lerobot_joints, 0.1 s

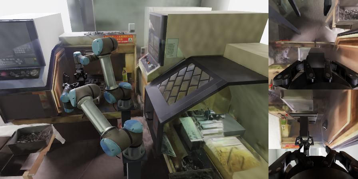R joints 214 -20 57 -218 -125 0, -507 499 515, 1 100 0, -100 1 0, 88. L joints 218 -75 105 -120 -90 39, -440 631 456, -1 0 -100, -100 1 1, 52. Camera -108 -1063 1223, 13 88 -47, 99 -14 0
{"right_j1.pos": 214.4, "right_j2.pos": -19.8, "right_j3.pos": 56.8, "right_j4.pos": -217.7, "right_j5.pos": -125.2, "right_j6.pos": 0.4, "right_grip.pos": 100, "left_j1.pos": 218.1, "left_j2.pos": -75.4, "left_j3.pos": 104.9, "left_j4.pos": -119.9, "left_j5.pos": -90.5, "left_j6.pos": 39.0, "left_grip.pos": 60}

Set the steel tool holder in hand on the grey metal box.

{"right_j1.pos": 214.4, "right_j2.pos": -19.8, "right_j3.pos": 56.8, "right_j4.pos": -217.7, "right_j5.pos": -125.2, "right_j6.pos": 0.4, "right_grip.pos": 100, "left_j1.pos": 216.9, "left_j2.pos": -74.7, "left_j3.pos": 106.0, "left_j4.pos": -121.9, "left_j5.pos": -90.5, "left_j6.pos": 37.9, "left_grip.pos": 14}
